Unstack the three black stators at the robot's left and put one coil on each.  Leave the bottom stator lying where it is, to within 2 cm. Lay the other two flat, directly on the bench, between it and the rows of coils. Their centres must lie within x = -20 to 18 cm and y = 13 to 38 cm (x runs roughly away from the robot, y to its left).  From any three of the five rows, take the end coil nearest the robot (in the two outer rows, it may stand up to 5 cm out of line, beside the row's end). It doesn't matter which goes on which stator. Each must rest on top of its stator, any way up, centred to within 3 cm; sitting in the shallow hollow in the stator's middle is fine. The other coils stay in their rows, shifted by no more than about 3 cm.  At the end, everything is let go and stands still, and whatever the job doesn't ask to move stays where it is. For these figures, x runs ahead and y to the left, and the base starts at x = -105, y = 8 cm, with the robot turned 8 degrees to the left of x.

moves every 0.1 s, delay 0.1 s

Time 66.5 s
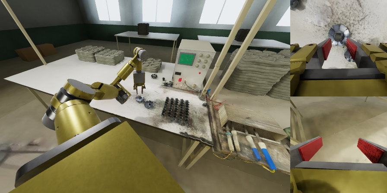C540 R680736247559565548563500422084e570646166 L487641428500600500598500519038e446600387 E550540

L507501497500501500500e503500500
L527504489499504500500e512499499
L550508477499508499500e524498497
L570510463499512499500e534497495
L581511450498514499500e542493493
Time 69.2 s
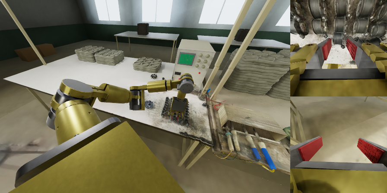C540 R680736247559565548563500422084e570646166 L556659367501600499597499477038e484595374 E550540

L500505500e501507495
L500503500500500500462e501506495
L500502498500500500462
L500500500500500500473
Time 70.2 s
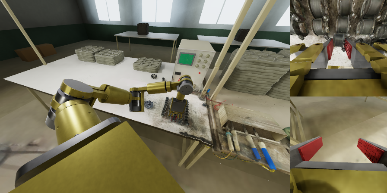C540 R680736247559565548563500422084e570646166 L555660368500600499597499477026e484597373 E550540

L500485499
L500485499
L501490499
L501490499
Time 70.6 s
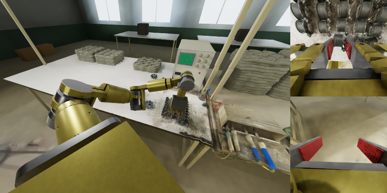C540 R680736247559565548563500422084e570646166 L555654367501600499597499477026e485594374 E550540

L500487499
L500485499
L500485499
L501485499
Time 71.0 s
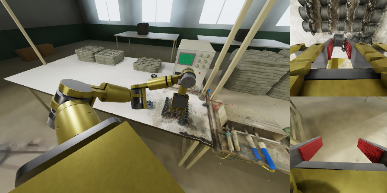C540 R680736247559565548563500422084e570646166 L555649367500600499597499477026e486592374 E550540

L501490499
L500496500
hold
hold
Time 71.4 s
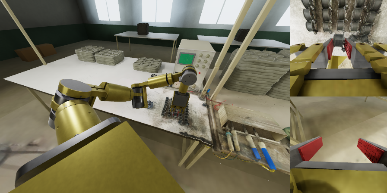C540 R680736247559565548563500422084e570646166 L555646367501600499597499477026e486591375 E550540

hold
L492501509e493503504
L469503534498500500490e473512514
L440505562496500500490e450520524
L417503579e433521527
L407498580501498500490e428516523
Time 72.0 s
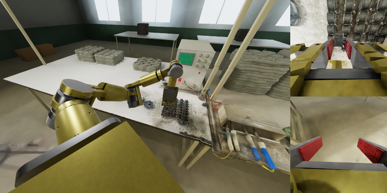C540 R680736247559565548563500422084e570646166 L537646385501600496597498475026e473595380 E550540

L414493566504498501490e437509516
L442493541504499501490e459504509
L477497515e483501503
L495500502
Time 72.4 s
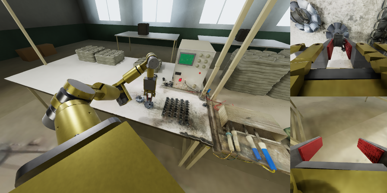C540 R680736247559565548563500422084e570646166 L508644408501600500597499477026e451600387 E550540

hold
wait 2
L500506501
L501511502
L500511501499500500490
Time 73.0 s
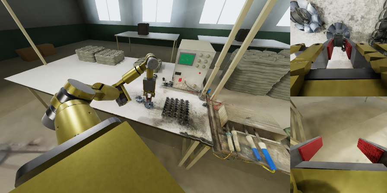C540 R680736247559565548563500422084e570646166 L508646408501600500597499477026e450600387 E550540

L500511500
L500512500
L499511500
L499510500
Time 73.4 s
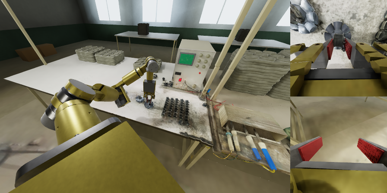C540 R680736247559565548563500422084e570646166 L508651408501600499597499477026e449602386 E550540

L499507500
L500505500
L500505500
L500503500500500500530
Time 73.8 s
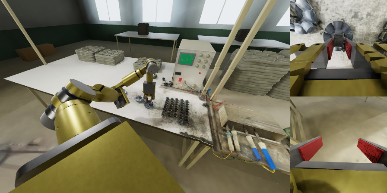C540 R680736247559565548563500422084e570646166 L508653408501600499597499477026e448604385 E550540

L500501500500500500530
L500500500500500500528
L500500500500500500511
hold
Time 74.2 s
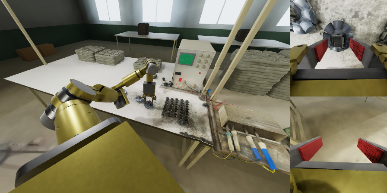C540 R680736247559565548563500422084e570646166 L508654408501600499597499477054e448604385 E550540

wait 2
L500494500
L500488500
L500485500
L500485500
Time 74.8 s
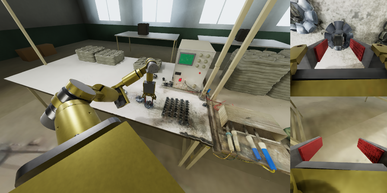C540 R680736247559565548563500422084e570646166 L508652408500600499597500477054e448603386 E550540

L501485501
L501491501
L500497500
hold
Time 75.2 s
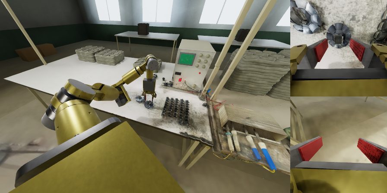C540 R680736247559565548563500422084e570646166 L508647409501600500597499477054e450600387 E550540

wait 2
L495486497e502495502
L483457491e502486506
L472439488e502479509
L475451493e501482507
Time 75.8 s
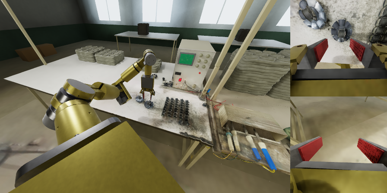C540 R680736247559565548563500422084e570646166 L502636405500600499597500477054e450598388 E550540

L490478498e501492503
L499495500
hold
hold
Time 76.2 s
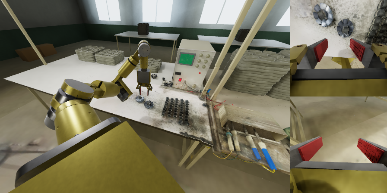C540 R680736247559565548563500422084e570646166 L498626404501600499597499477054e450594389 E550540

hold
hold
hold
hold
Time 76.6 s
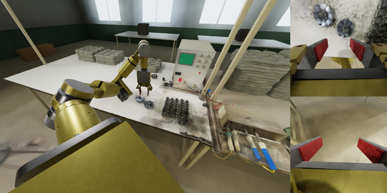C540 R680736247559565548563500422084e570646166 L498626404501600499597499477054e450594389 E550540

hold
hold
hold
hold
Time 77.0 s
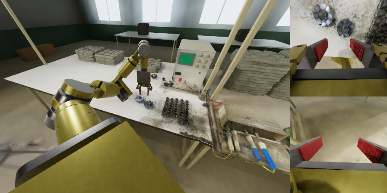C540 R680736247559565548563500422084e570646166 L498626404501600499597499477054e450594389 E550540

hold
hold
hold
hold
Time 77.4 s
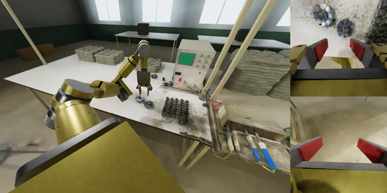C540 R680736247559565548563500422084e570646166 L498626404501600499597499477054e450594389 E550540

done
